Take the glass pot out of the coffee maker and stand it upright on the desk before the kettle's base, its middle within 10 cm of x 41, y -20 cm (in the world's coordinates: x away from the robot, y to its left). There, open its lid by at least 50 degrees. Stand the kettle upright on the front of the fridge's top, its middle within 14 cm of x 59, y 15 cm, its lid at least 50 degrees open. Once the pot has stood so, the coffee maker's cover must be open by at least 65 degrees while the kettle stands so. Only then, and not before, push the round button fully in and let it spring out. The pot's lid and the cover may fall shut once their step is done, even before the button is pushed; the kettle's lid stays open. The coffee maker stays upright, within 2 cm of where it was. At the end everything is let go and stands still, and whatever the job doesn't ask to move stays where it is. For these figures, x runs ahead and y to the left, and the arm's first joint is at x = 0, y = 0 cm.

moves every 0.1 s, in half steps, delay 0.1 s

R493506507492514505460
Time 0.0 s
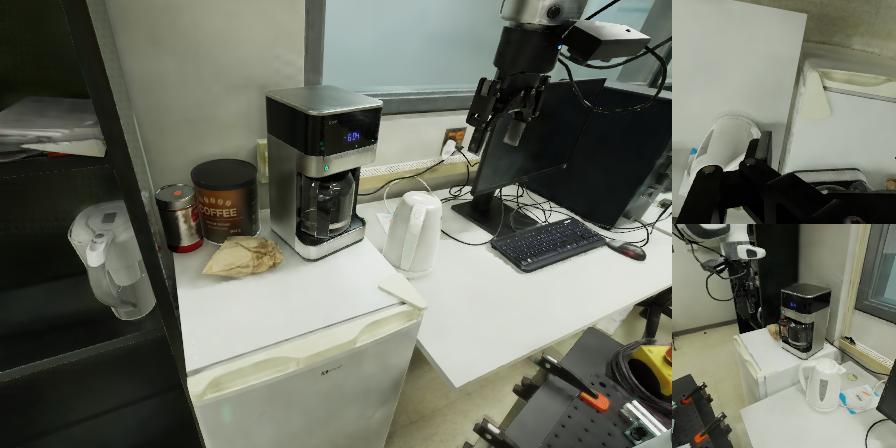C533 R563545367501600503417503444088e634464270

R483514516483528510460
R476520522477540514460
R473522531471546517460
R471522533471548517470
R469520535469548517479
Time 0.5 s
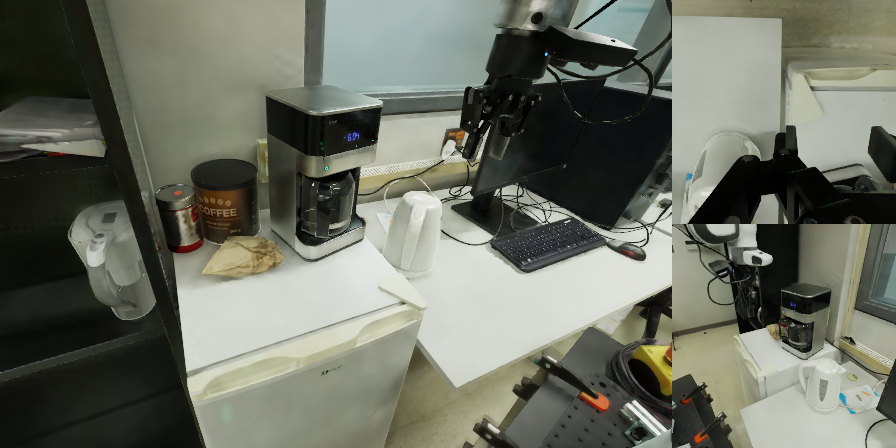C533 R560549369492599492408490462046e630462276

R469520533469548517489
R469518531469548517500
R469518531469550515500
R469516529469550515500
R469516529469550515500
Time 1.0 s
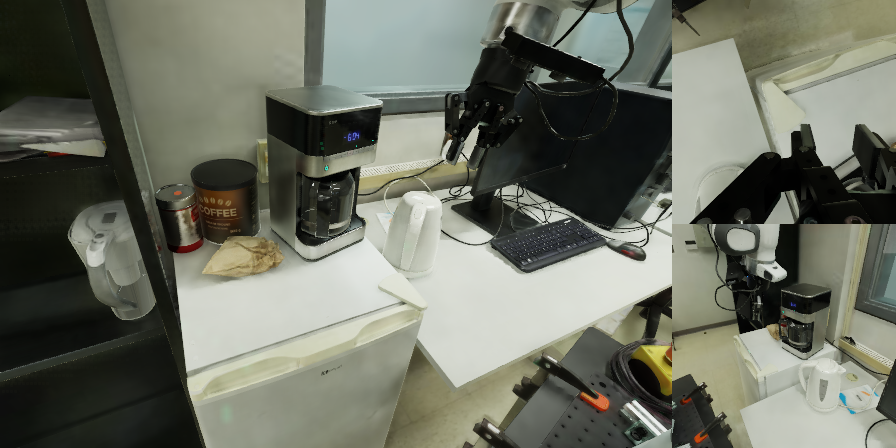C533 R555553374479596480403476491035e625462284

R469516529469548517500
R469516531471548517500
R469516533471548517500
R469516535471550517500
R469518535471550517500
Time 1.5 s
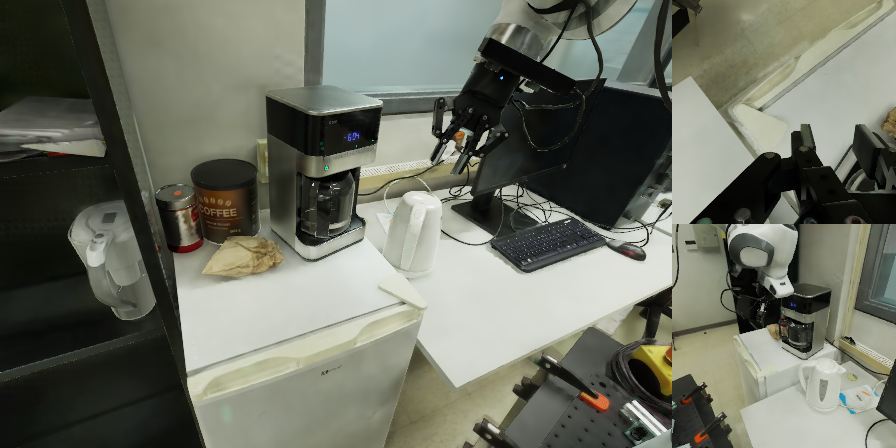C533 R549557378460587471410467527035e621462293

R469518535471550515500
R469518535471550515500
R469518535471550515500
R471520535471550517500
R473520535471550517500
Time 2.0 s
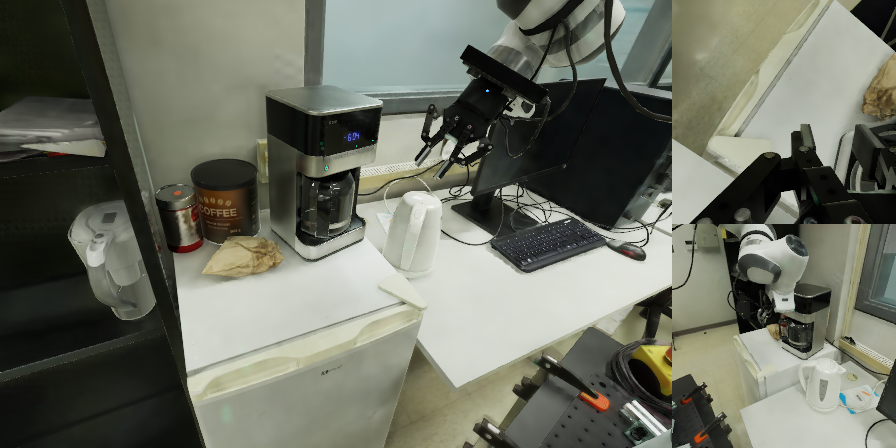C533 R543561384442576471426466558035e618463299

R475522533471550517500
R477524530471550515500
R477524528471550515500
R476522526469550515500
R478522526469550515500
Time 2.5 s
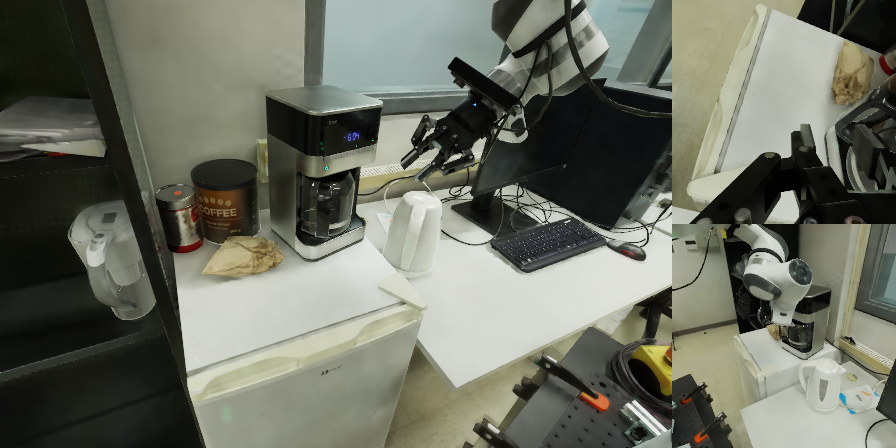C533 R537565390427565478450471582035e616464304

R478522526469552515500
R480522526469552515500
R488516517479536510500
R487514513479534510500
R485512513481532510500
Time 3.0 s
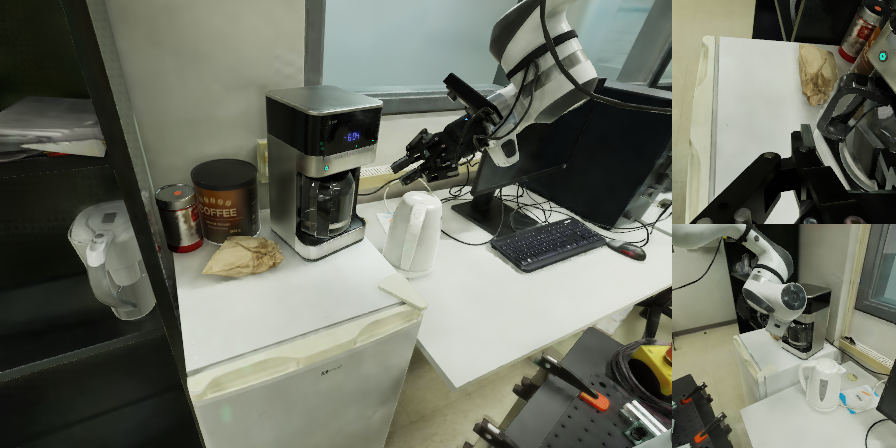C533 R534569395418556489474480595035e614465307

R483510514481532510500
R489510507484524506500
R490510505486522505500
R488508505486522505500
R489508507484524506500
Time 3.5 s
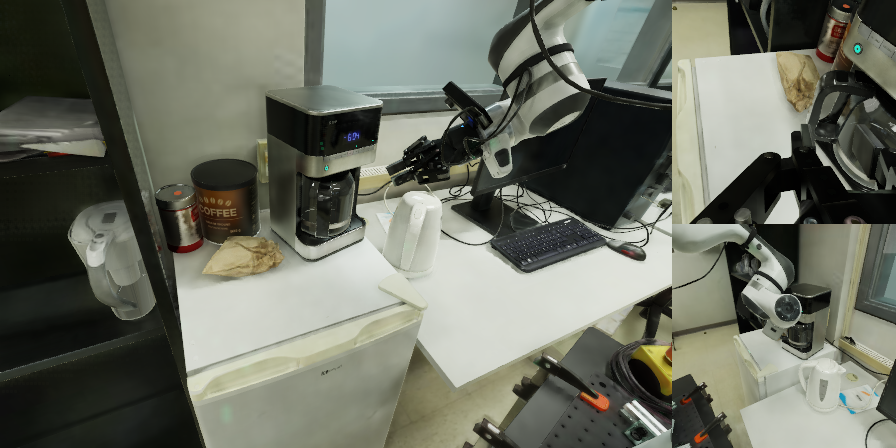C533 R531570398413550498491488599035e613466308

R487510507484524506500
R490510505486520505500
R494508501490514503500
R498504498492510501500
R498502496494508501500
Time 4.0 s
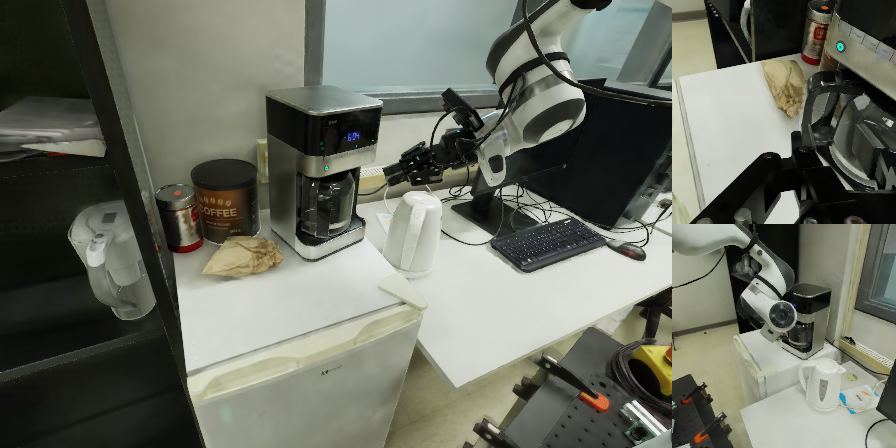C533 R530572399412547503499494600035e612466309

R498500496496506500500
R498500496496506500500
R499500494
R500498496
R502496496
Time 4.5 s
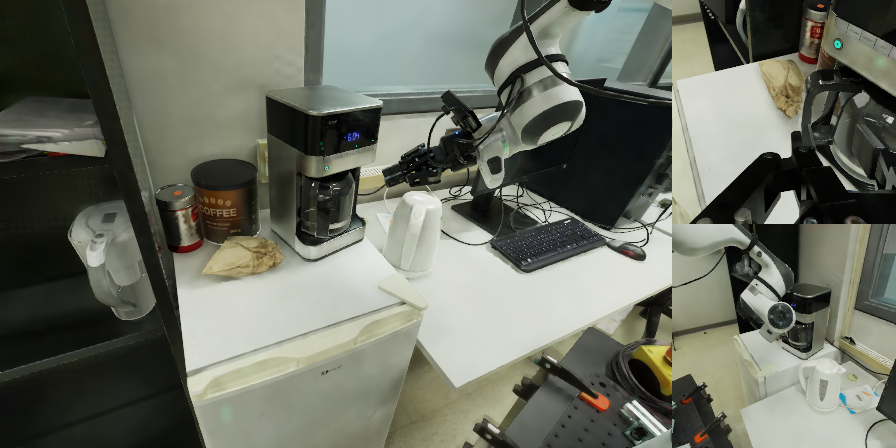C533 R529573399412547504502496600035e612466309

R502494498
R502494498
R502494498
R502494498
hold
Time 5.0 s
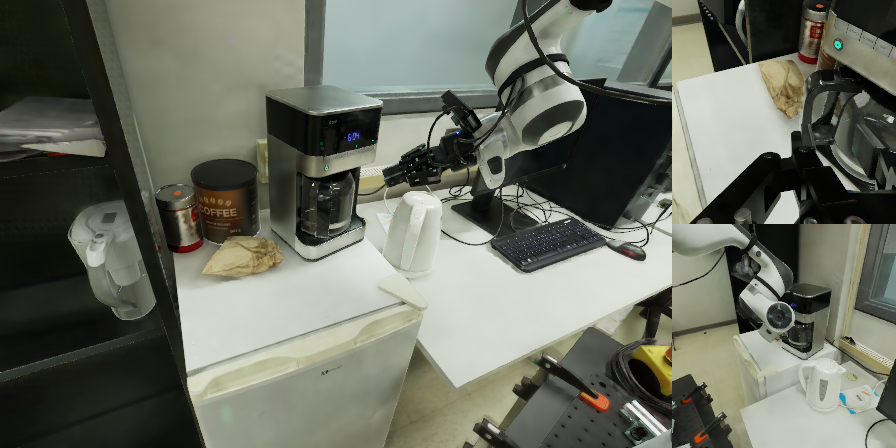C533 R529572399412547504503496600035e612466309

hold
hold
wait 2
R480524502
R460546504500496500500
R444566505
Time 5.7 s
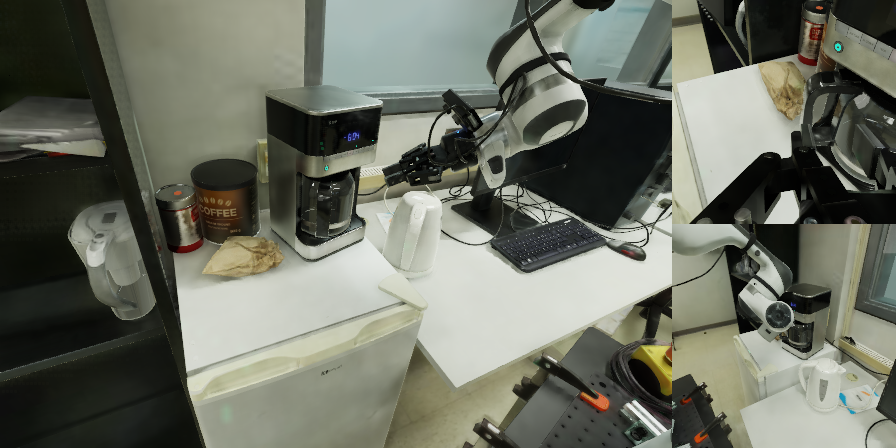C533 R529572398412547504503496600035e612466309

R433584510502494498500
R425590517504494498500
R424590523504492500500
R420584526506494499500
R418580528506494499500
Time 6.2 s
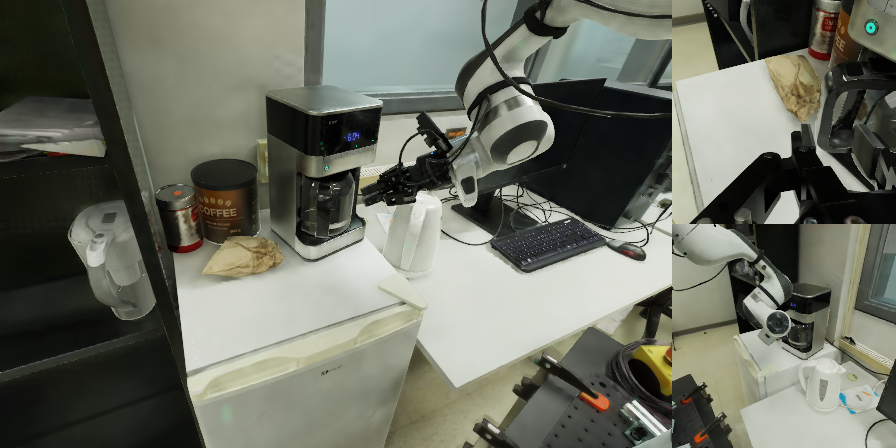C533 R517585396412547501501498600035e604471317

R420572528506496499500
R436556526506496501500
R442548524506496501500
R450540523506496501500
R454536522506498501500
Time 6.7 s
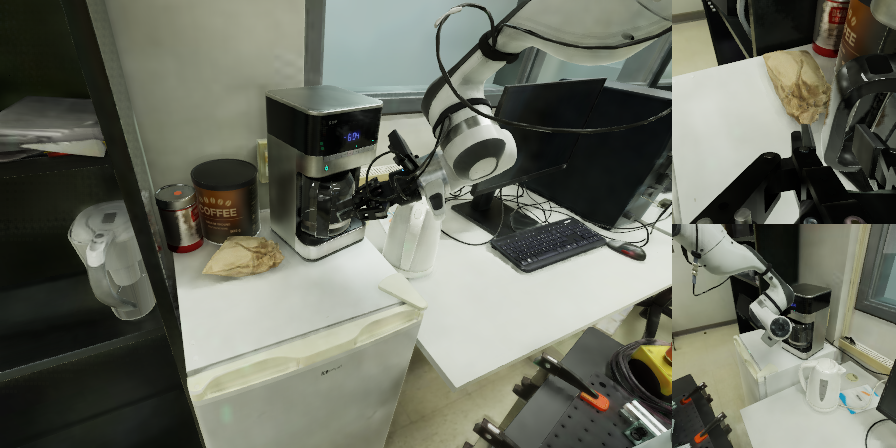C533 R507593397412547501500498600035e597476323

R458532520506498501500
R462530518506498501500
R467528517506498499500
R469526517506498499500
R471526517506498501500
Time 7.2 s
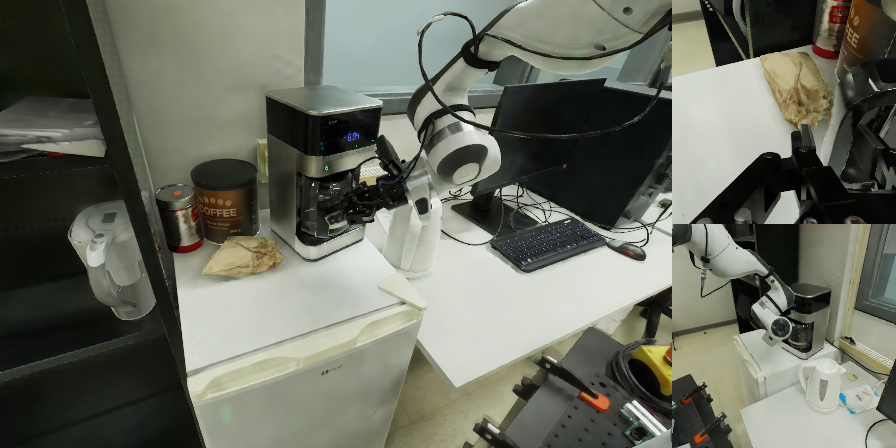C533 R501596398412547501500498600035e593479326

R471526515
R473526515
R479524514
R483520514
R487518513506498499500
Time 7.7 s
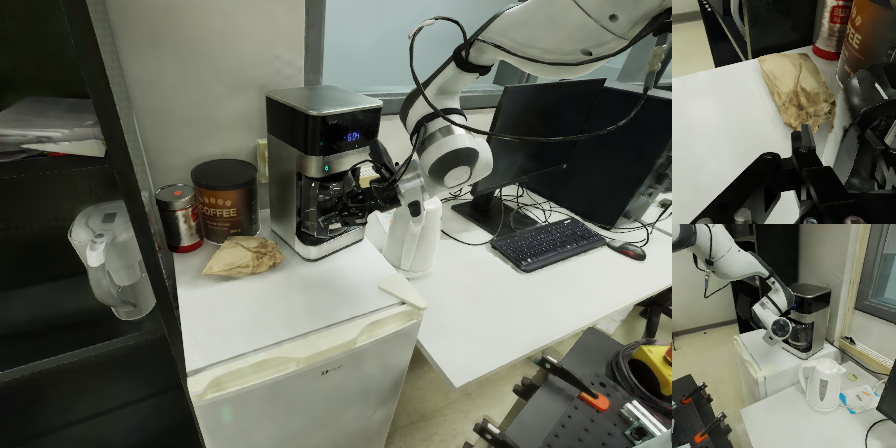C533 R498598398412547501500498600035e591481327

R489516513506498499500
R491514511
R495510509
R496506504
hold
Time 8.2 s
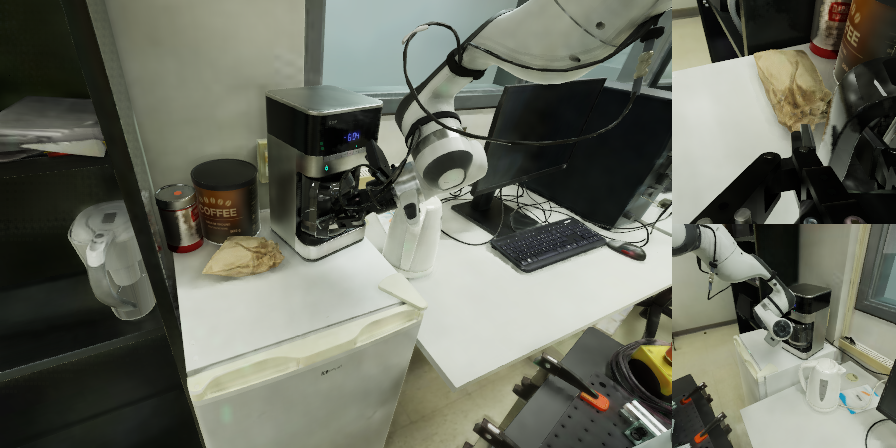C533 R497600400412547501499496600035e590482328

hold
R502496498
R502496498
R502496498
R502496498
R502496498
R502496498
R502496498
R502496498
R502498498
R502498498
R502498498
R502498498
R502498498
R502500498
R504500498
R504500496
R504500496498500500465
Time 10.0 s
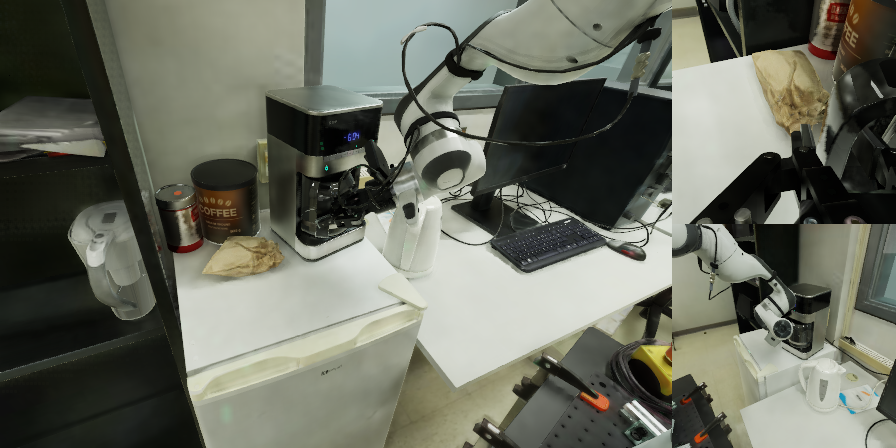C533 R496600400412547501499495600035e590482328

R502500498498500500465
R502500498498500500468
R500500500498500500478
R500500500498500500485
R500500500498500500485
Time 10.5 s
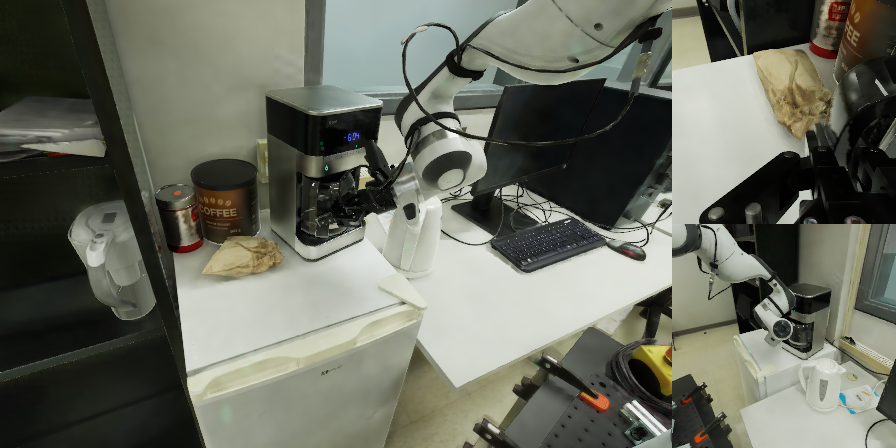C533 R497600400412547501499496600015e590482328

R500500500498500500485
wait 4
R507486491504498500490
R514474483508498501490
R534472461508498501490
R551474441508498501490
R547476445508498501490
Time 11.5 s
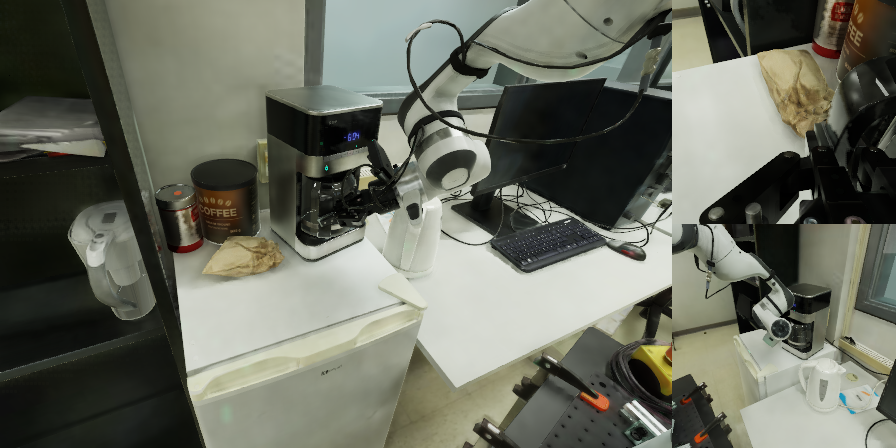C533 R499599396412548501499496600015e592480326

R555476441508496503490
R558476438508494503490
R557476444509492505490
R563474442509488505490
R569474439509484507490
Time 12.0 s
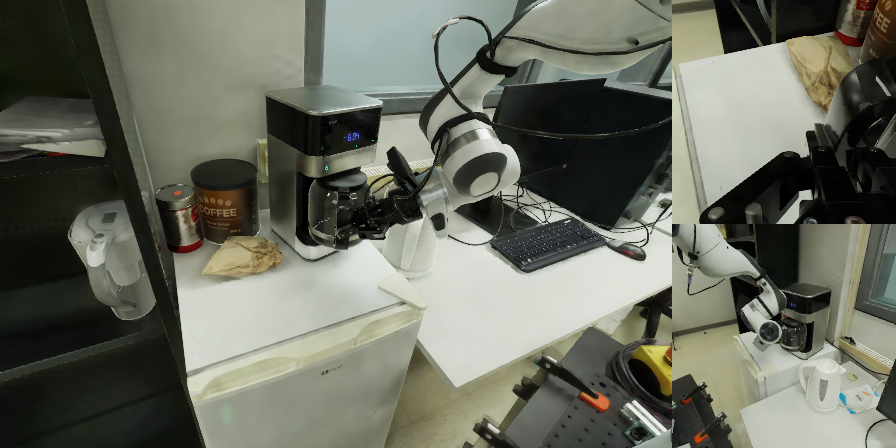C533 R508598386413549499497497600015e597475321

R574472435509480507490
R558472450509484507490
R559472448509484507490
R559472444511482507490
R566472437511480507490
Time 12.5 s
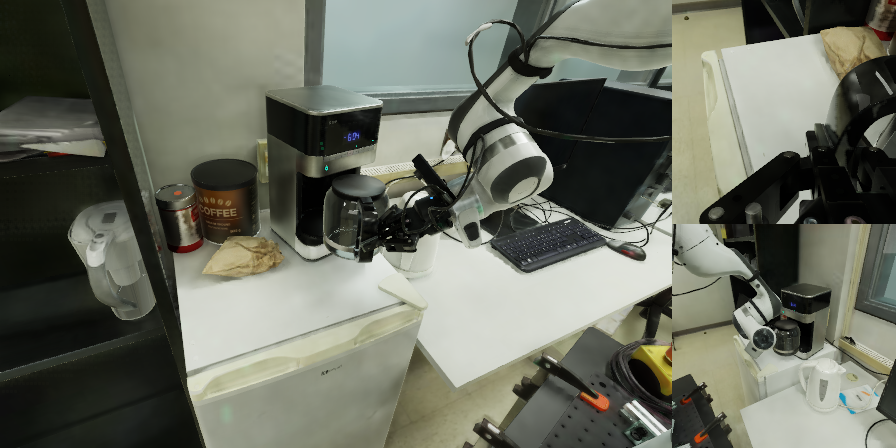C533 R521598374413549491488497599015e603470316

R554472453509484507490
R556468456511484507490
R558462458513482509490
R566458456513480511490
R551458469513484511490
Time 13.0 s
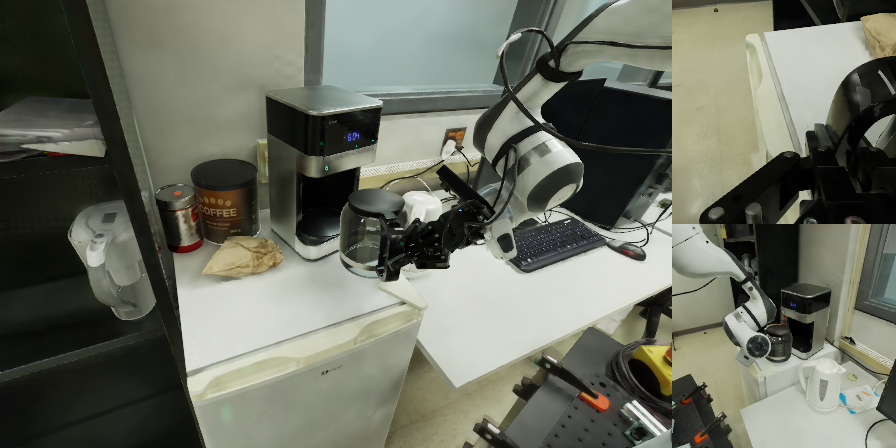C533 R532599364415550483480499598015e608468312

R560460476513484513490
R567462482513482513490
R578464480513480513490
R562464492513486511490
R566464498513486511490
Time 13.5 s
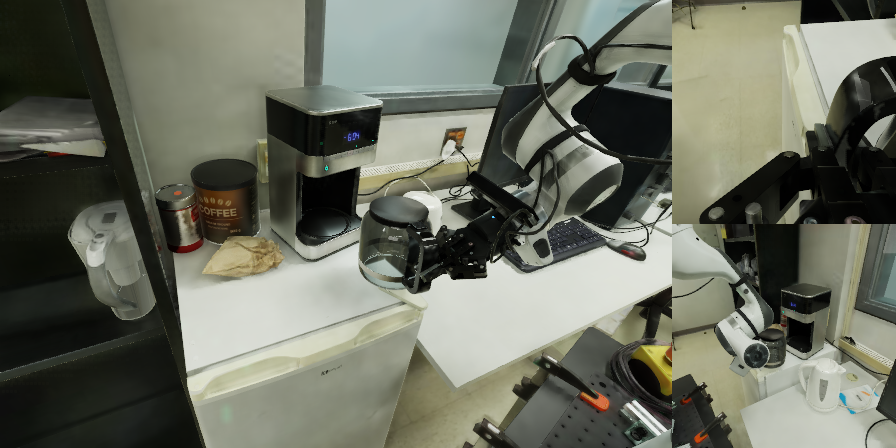C533 R547599356417550474470500595015e614466310

R570466499513484513490
R580466500513482513490
R565468506513486513490
R569470509513486513490
R573472509513484511490
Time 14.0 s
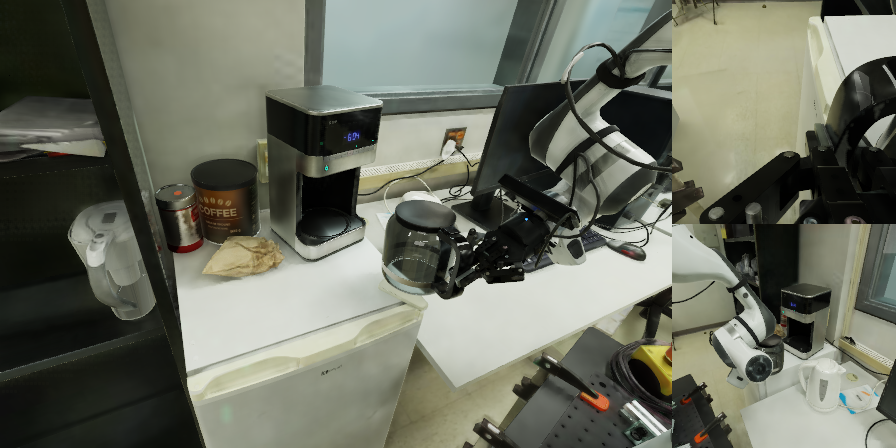C533 R561598354419549468463499593015e618465309

R583474508511482511490
R564474516511486511490
R569476526511486511490
R573482531511484511490
R586488536511482511490
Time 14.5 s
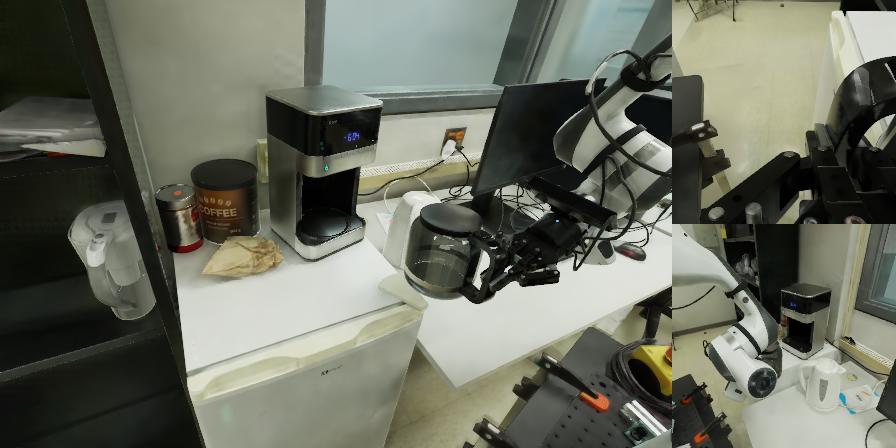C533 R575597352421549462456499590015e622466311

R570490536511486511490
R572496543509486511490
R577500547509484511490
R585504552509482511490
R571502547509484509490
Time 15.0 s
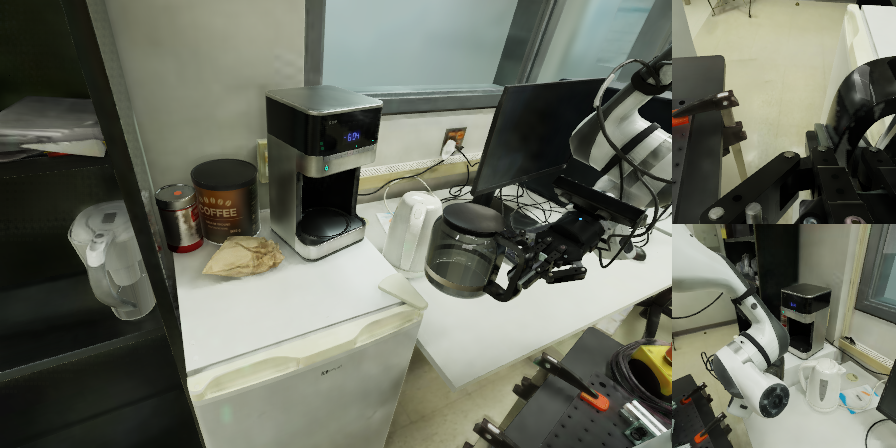C533 R588598355423549458451498587015e623467315

R573504551507484509490
R575506553507482509490
R584508558507480511490
R569506554507484511490
R573508553507484511490
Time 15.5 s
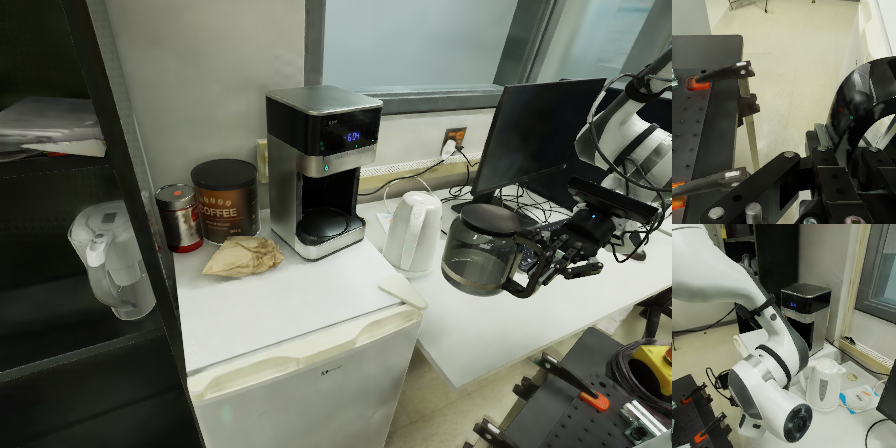C533 R601601360426549453445498584015e624472325

R579508553507484511490
R588510556507482509490
R573506549507484509490
R573514551507484509490
R573522549507482511490
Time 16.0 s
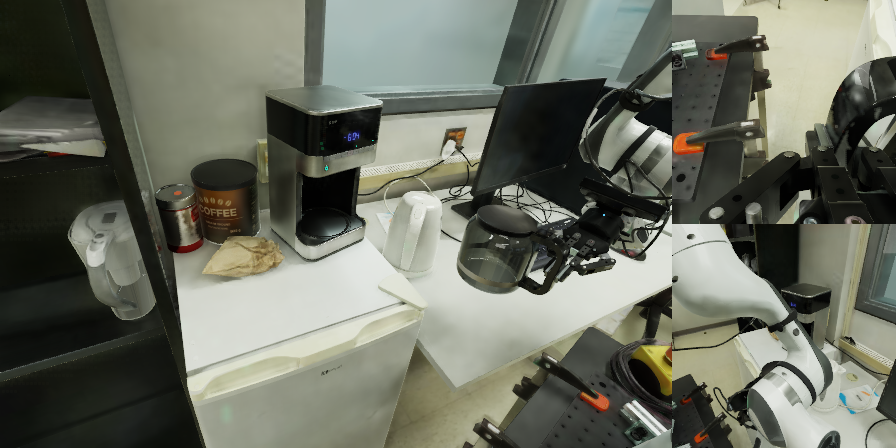C533 R614604367429549449441498581015e626479335

R581530552507480511490
R564524544505484512490
R556540541505486512490
R548554536505486512490
R547568534505484512490
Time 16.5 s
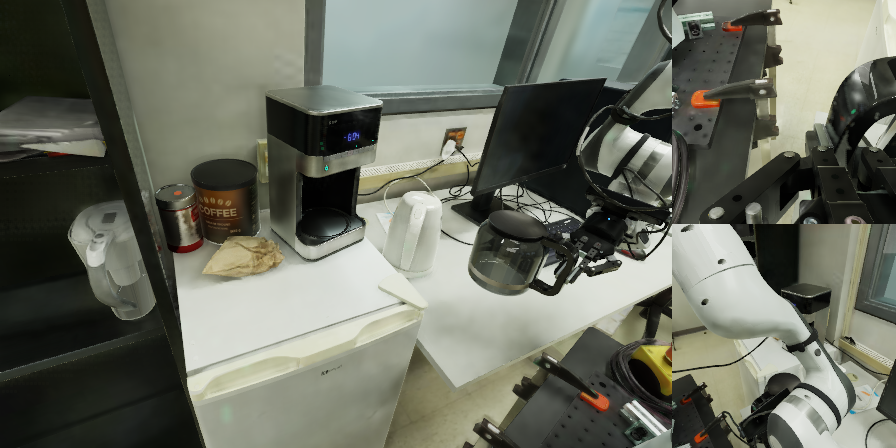C533 R625611373432549446437497578015e628487344

R535554529505486512490
R527562526505488512490
R518570522505490512490
R512582523507490511490
R508568523509492511490
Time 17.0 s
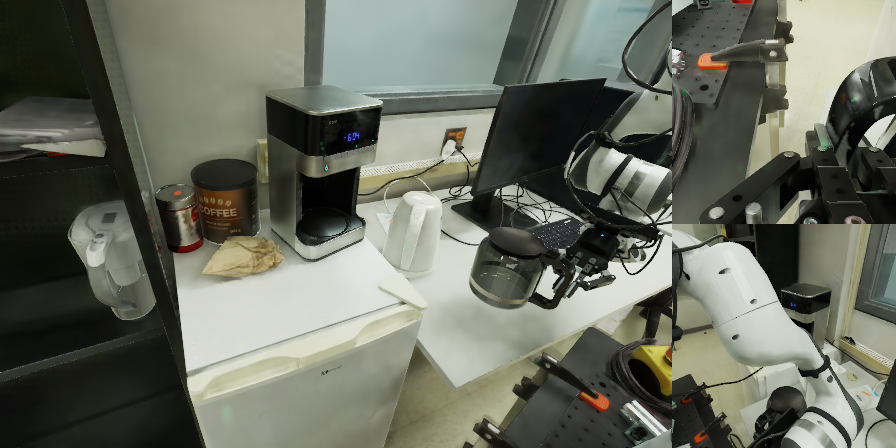C533 R630623374433548443434499575015e631498352

R506568524509494511490
R504560526509496511490
R502556526511496513490
R502548526511498513490
R500540524509498511490
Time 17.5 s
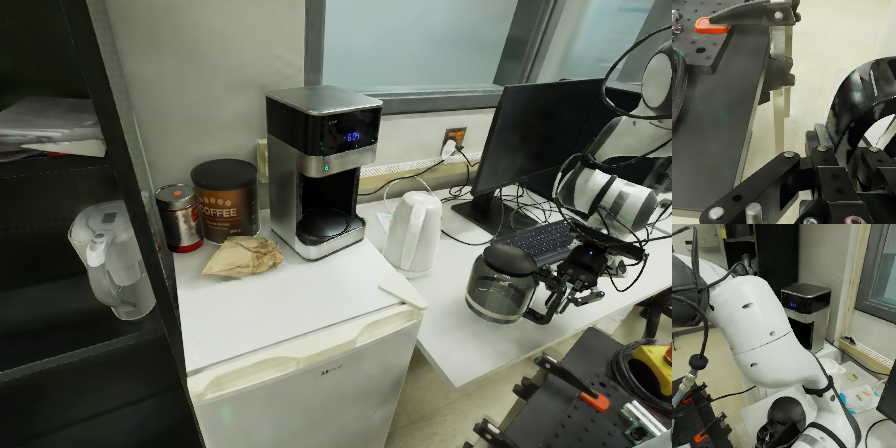C533 R632635374435548441433499574015e632507358

R500534524509498511490
R498528522509498511490
R496520522509498511490
R496518520509498511490
R496518520509498509490
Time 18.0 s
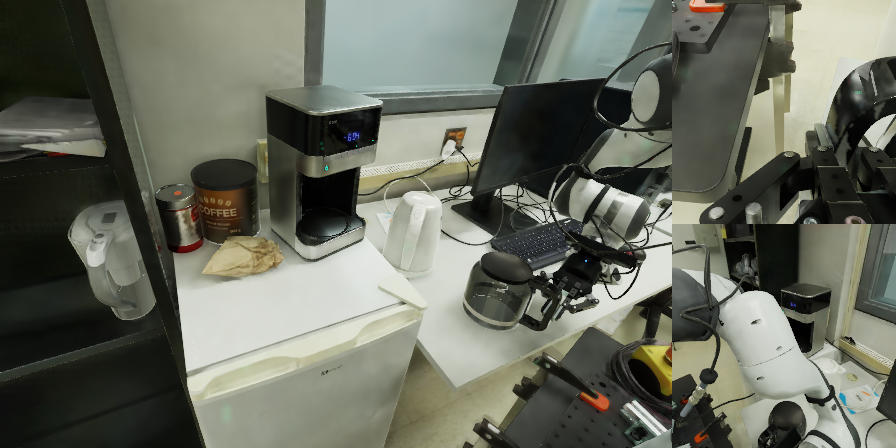C533 R632641375435547441433499574015e633512360

R496522518509498507490
R498526518507498507490
R498526518507498507490
R498524516507498507490
R498522516507498507490
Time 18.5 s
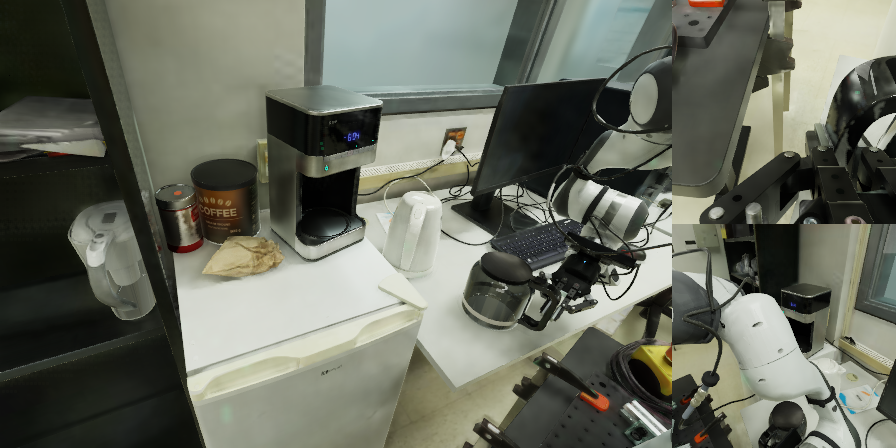C533 R632642375435547441432499574015e633513360

R496520516507500507490
R496520516507500505490
R496518516507500505490
R497516512505498506490
R499512508
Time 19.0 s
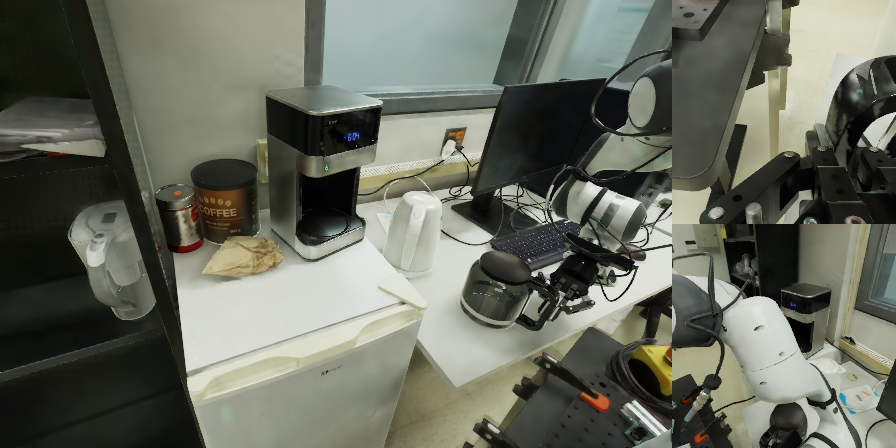C533 R632644377434547442432496573015e634515361

R501506506
R500504504
R500504502
hold
hold
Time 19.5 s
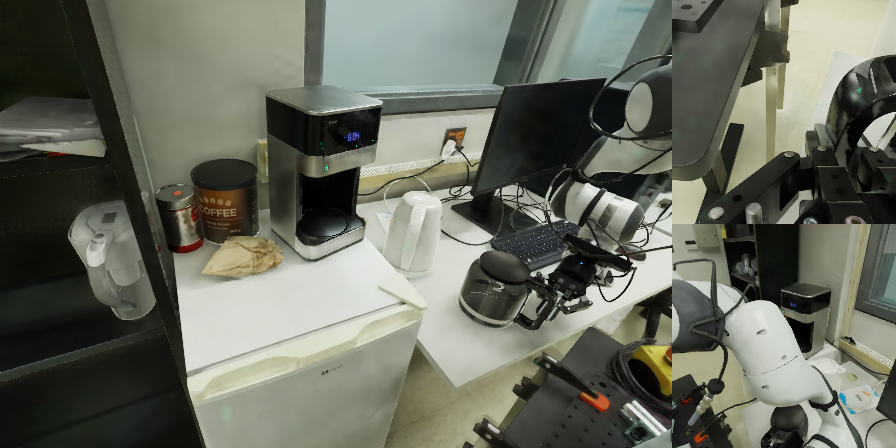C533 R632644377433546441432495573015e634516361

hold
R500504500502500500517
R500504500502500500517
R500504500502500500517
R502500496500500500509
R504496496
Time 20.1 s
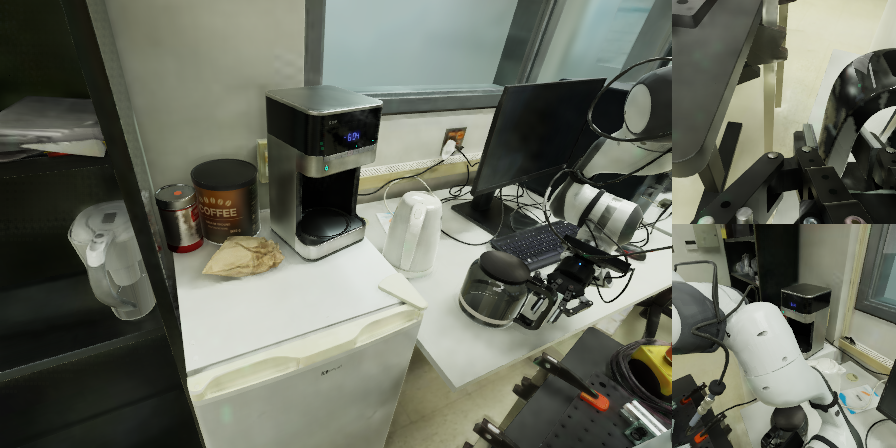C533 R631645378433547442432494573032e634517361

R504494498
R502494498
R502494498
R500494498
R500494498
R500494498
R528470523500502498500
R559448551500504498500
R564428560500520498500
R558418557498534496500
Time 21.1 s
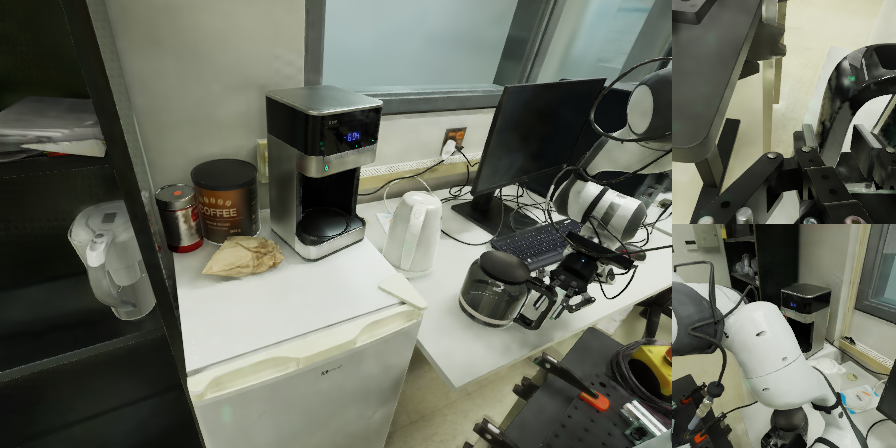C533 R635643382432548444433493574032e636516361

R536422541498546496500
R513428531498552496500
R494434519496554496500
R483438512496556496500
R477444510497556494540
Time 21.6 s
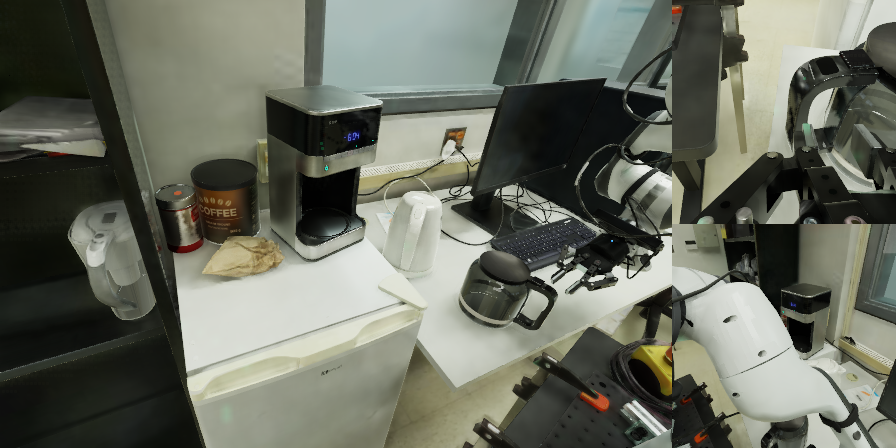C533 R643630390421550465455492589032e642508356

R475446508497556494540
R472448505497556494540
R472448503497558494540
R470450501497558494535
R466450501497558494526
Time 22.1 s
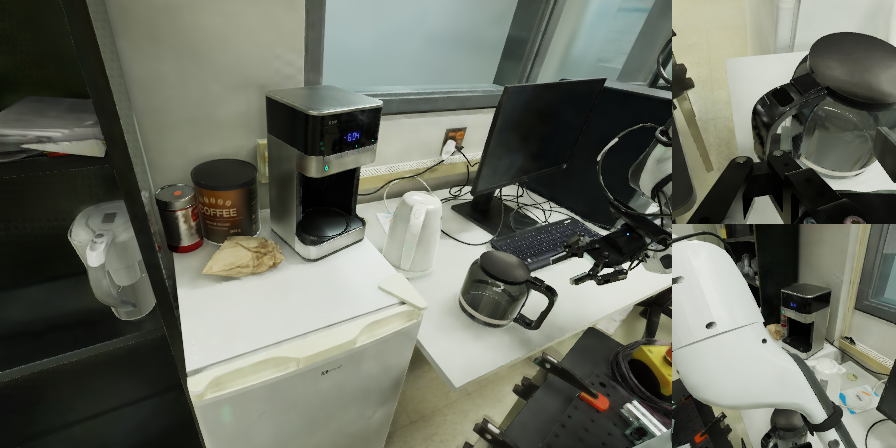C533 R641622394415552493487491599067e642495348

R464450499497556494517
R462450500497556494508
R469460495496542496500
R477472492496526498500
R487482493496514498500
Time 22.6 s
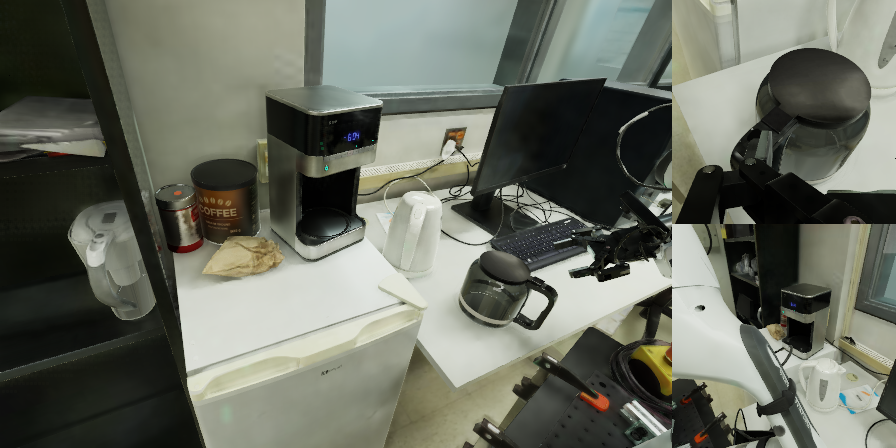C533 R637615395418553519516490598088e639483338

R494492497496510498500
R496496500494508499500
R496498500494506499500
R496496500
R496496502
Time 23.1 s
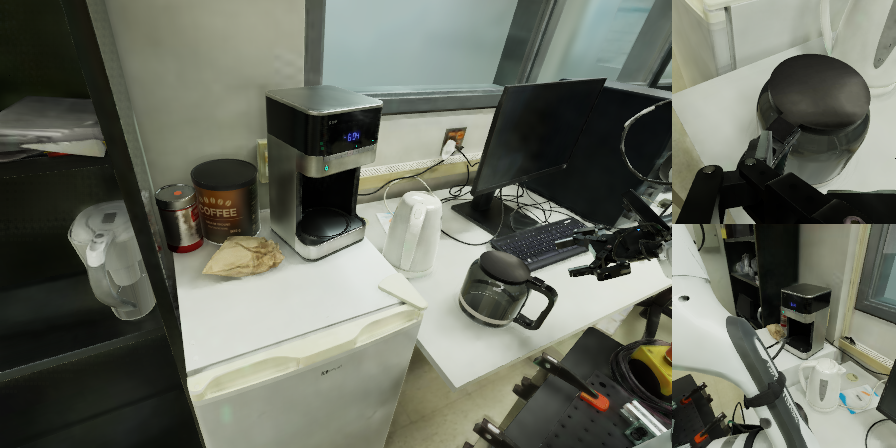C533 R636614395419554522521492598088e637480335

R498496502
hold
hold
hold
hold
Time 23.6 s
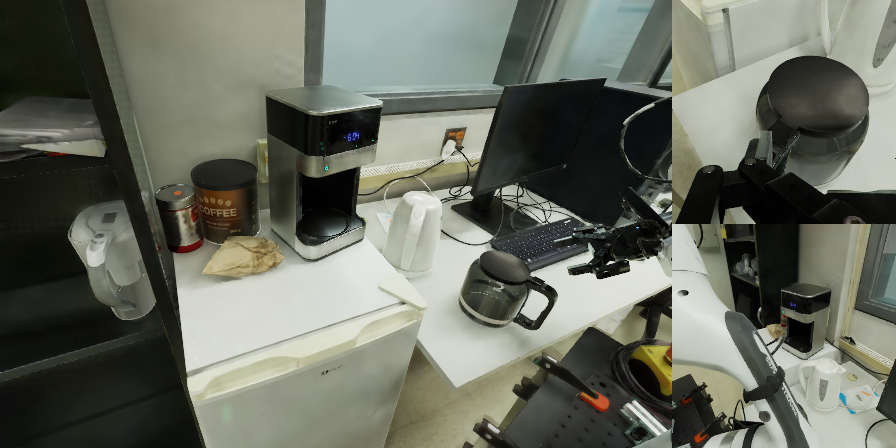C533 R635614395419555522521492597088e636480334

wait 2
R479518508
R457534516
R444546521
R449546517
R459550514500494500500
R471550511502494500500
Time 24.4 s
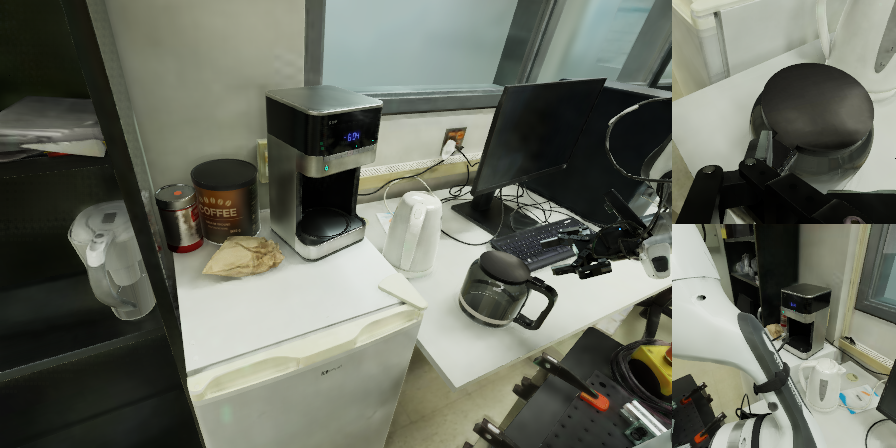C533 R627618398419554522522493597088e635481337

R483544512504494500500
R493544511504496500500
R499542510504496500500
R503540510504496500500
R503534510504494500500
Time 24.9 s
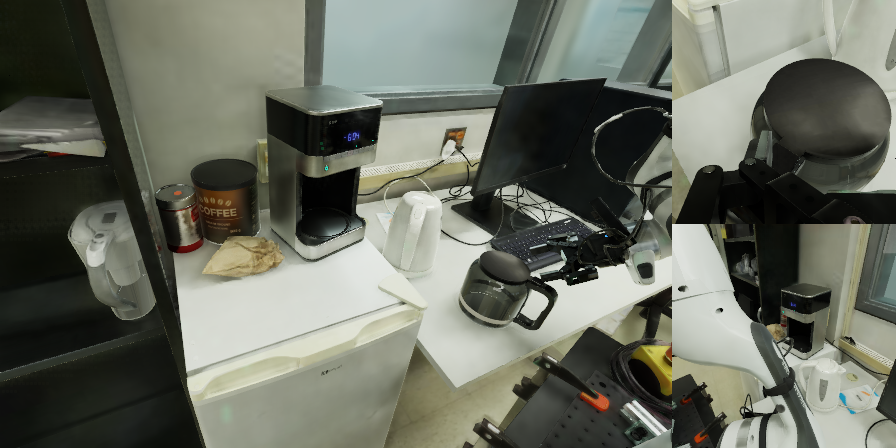C533 R625622398419554522522494597088e634484340

R503532510504494500500
R503532510504496500500
R503534508504496500500
R503536508506496499500
R503534508506496499500
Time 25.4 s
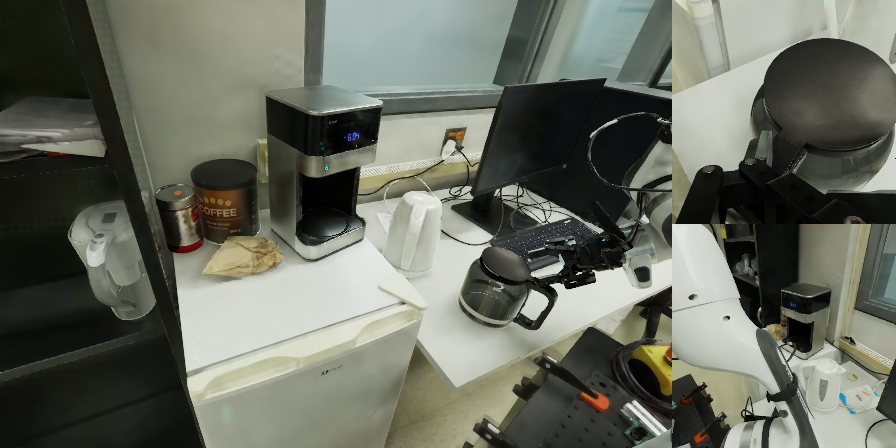C533 R625625398419555522522494597088e634486342

R503530508504496500500
R503526508504496500500
R503522508504496500500
R503520508504496500500
R503520508504496500500
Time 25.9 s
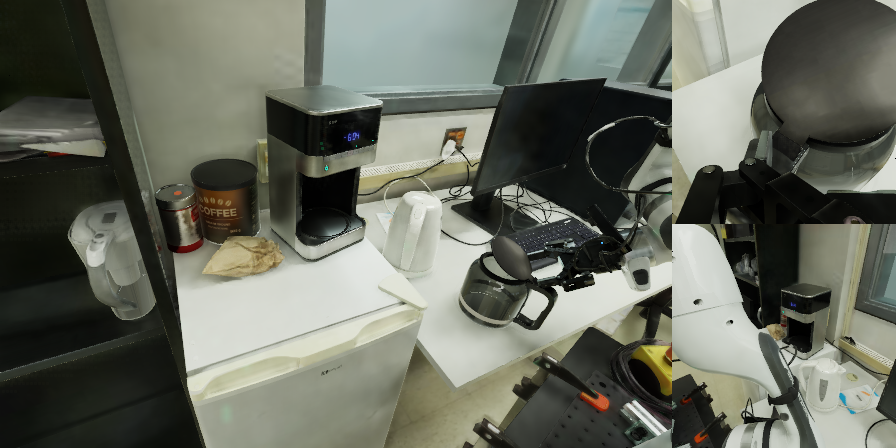C533 R625626398419555522522494597088e634487343

R503518508
R503514506
R502514504
R502514502
R502514502
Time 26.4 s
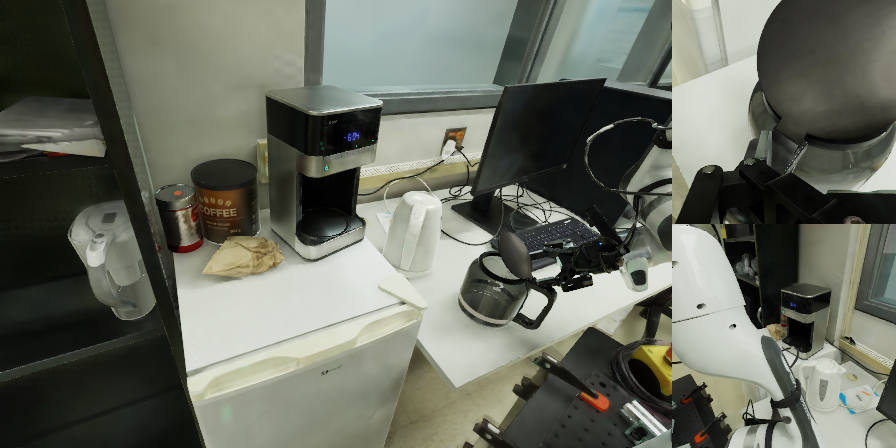C533 R625627398419554522521493597088e634488344

R498510498502482500500
R494506497502468500500
R489506493500456500500
R485506489500450500500
R485506487498446500500
R485504485498446500500
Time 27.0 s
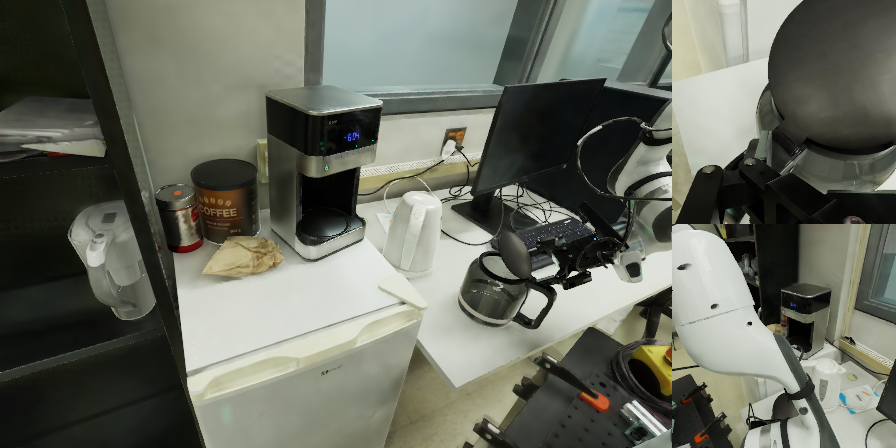C533 R623627398416554504499491600088e634490346

R487492485498456500500
R491480487498466500500
R502462482496478500500
R512446477496486500500
R526434461496492500500
